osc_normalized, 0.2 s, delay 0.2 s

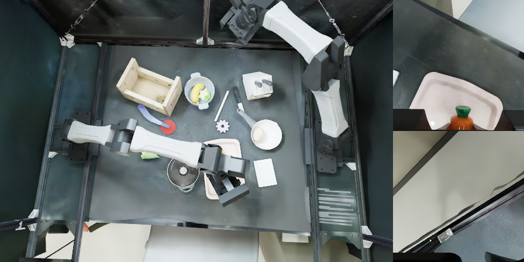R 400 -91 128, 43 12 -89, -53 -77 -36, 72. L -146 -76 47, -45 -26 -85, -49 87 -1, 28. Camera -185 8 983, 23 1 -97, 4 -100 0

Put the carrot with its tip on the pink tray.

[0.000, 0.000, 0.000, 0.000, 0.000, 0.000, -0.94, 0.000, 0.011, -0.017, 0.009, -0.005, -0.001, 0.35]
